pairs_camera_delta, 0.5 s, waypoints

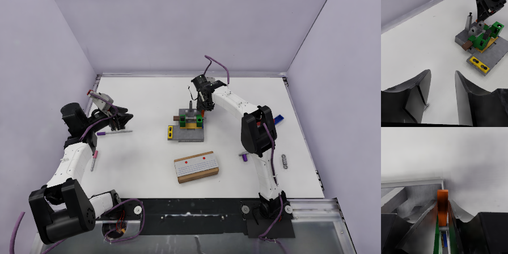R 65 -92 976, 0 2 100, 100 10 0, 14. L -257 -59 783, 70 -52 49, 71 61 -35, 38. Camera 853, 1 -51 -86

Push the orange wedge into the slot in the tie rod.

R: position x=+0 y=+13 z=-7 rotation rx=+0.5 ry=+0.4 rz=-0.3 grip=-14 | L: position x=+0 y=+0 z=+0 grip=+1
